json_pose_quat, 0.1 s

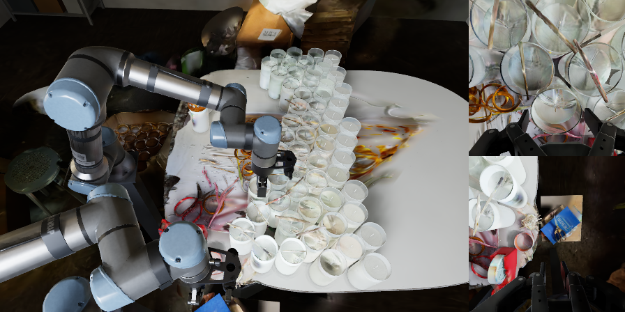R 362 -283 262, 0 0 -100, -20 -98 0, 28. L 576 30 161, 0 0 -100, -16 -99 0, 88. Camera 428 -445 1040, 7 57 -82, 99 -12 0
{"right": {"position": [0.362, -0.283, 0.262], "rotation": [0.002, -0.995, 0.103, -0.002], "gripper": 0.028}, "left": {"position": [0.576, 0.030, 0.161], "rotation": [0.001, 0.997, -0.078, 0.001], "gripper": 0.088}}

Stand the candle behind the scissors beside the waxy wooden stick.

{"right": {"rotation": [0.002, -0.995, 0.103, -0.001]}, "left": {"position": [0.576, 0.030, 0.148], "rotation": [0.001, 0.997, -0.078, 0.000]}}
